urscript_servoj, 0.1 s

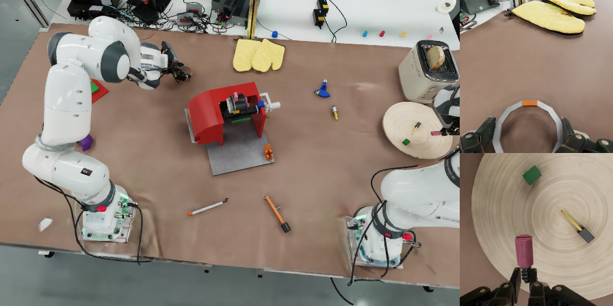R joints -19 5 -17 -141 -19 149 -119, 393 -833 111, -5 -21 -98, 98 19 -9, 12. L joints -16 42 6 -103 -101 145 133, 695 321 23, 42 -62 -66, -83 -56 0, 78. Camera -283 28 1110, 44 3 -90, 9 -100 1
servoj([-0.3270, 0.0840, -0.2981, -2.4693, -0.3365, 2.6010, -2.0723]) # right
rq_move(219) # right
servoj([-0.2871, 0.7402, 0.0986, -1.7969, -1.7546, 2.5231, 2.3213]) # left
rq_move(22) # left

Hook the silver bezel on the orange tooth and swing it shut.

rq_move(254) # right
servoj([-0.2967, 0.6158, 0.1154, -1.8869, -1.6860, 2.5216, 2.2526]) # left
rq_move(142) # left
